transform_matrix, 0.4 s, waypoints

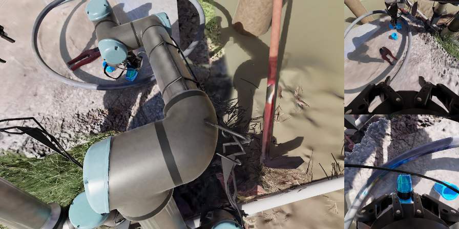R 571 243 394, 8 -1 -100, 11 99 0, 40. L 471 681 561, 14 -32 -94, -99 -2 -14, 88. Camera 100 -105 1033, 39 18 -90, 20 -97 -11
right matrix: -0.990 0.111 0.081 0.571 0.111 0.994 -0.012 0.243 -0.082 -0.003 -0.997 0.394; gripper: 0.040
left matrix: -0.025 -0.989 0.144 0.471 -0.948 -0.022 -0.316 0.681 0.316 -0.144 -0.938 0.561; gripper: 0.088

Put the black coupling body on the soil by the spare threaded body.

right matrix: -0.990 0.111 0.082 0.571 0.111 0.994 -0.011 0.243 -0.083 -0.002 -0.997 0.466; gripper: 0.000
